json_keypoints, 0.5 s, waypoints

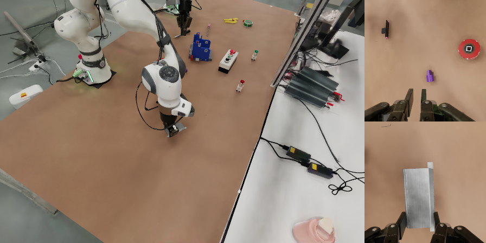R 599 -701 70, 2 0 -100, 86 -51 2, 46. L 375 -156 232, 23 -42 -88, -80 44 -42, 16. Camera 859 -1163 863, -24 55 -80, 88 47 6
{"right": {"points": [596.4, -701.6, 190.0, 570.7, -684.4, 69.5, 627.2, -717.6, 70.5]}, "left": {"points": [347.1, -105.7, 337.7, 360.8, -148.1, 224.9, 389.2, -163.8, 239.9]}}

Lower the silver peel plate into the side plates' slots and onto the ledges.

{"right": {"points": [594.4, -694.1, 192.9, 584.2, -685.5, 73.0, 606.2, -698.3, 72.9]}, "left": {"points": [347.2, -105.7, 337.5, 352.0, -143.2, 220.0, 398.2, -168.7, 244.3]}}
